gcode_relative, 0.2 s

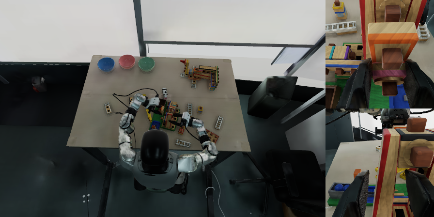R 301 -69 142, 22 98 1, 98 -22 0, 42. L 344 -8 144, -18 -84 -51, -98 21 1, 31. Camera -180 -18 1139, 48 0 -88, 4 -100 2

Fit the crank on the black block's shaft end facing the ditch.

T1 G91 G1 X1.1 Y4.0 Z0.4 A0.0 B0.0 C0.0 S40.2
T2 G91 G1 X0.0 Y0.0 Z0.0 A0.0 B0.0 C0.0 S0.0
